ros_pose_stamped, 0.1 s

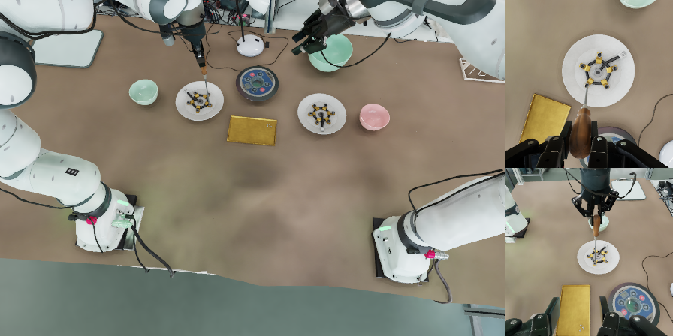R 452 -86 419, -2 71 -71, 100 2 0, 49. L 482 223 292, 2 -3 -100, 94 35 1, 24. Camera -230 -12 1044, 40 3 -92, 9 -100 1
right_pose: {position: {x: 0.4522, y: -0.0859, z: 0.4186}, orientation: {x: -0.647, y: -0.659, z: -0.267, w: 0.275}}
right_gripper: {position: 0.0487}
left_pose: {position: {x: 0.4818, y: 0.2228, z: 0.2922}, orientation: {x: 0.570, y: 0.821, z: -0.007, w: 0.019}}
left_gripper: {position: 0.0238}

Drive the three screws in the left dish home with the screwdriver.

right_pose: {position: {x: 0.4522, y: -0.0858, z: 0.4185}, orientation: {x: -0.647, y: -0.659, z: -0.267, w: 0.275}}
right_gripper: {position: 0.0485}
left_pose: {position: {x: 0.4843, y: 0.2223, z: 0.2896}, orientation: {x: 0.570, y: 0.821, z: -0.008, w: 0.019}}
left_gripper: {position: 0.0000}
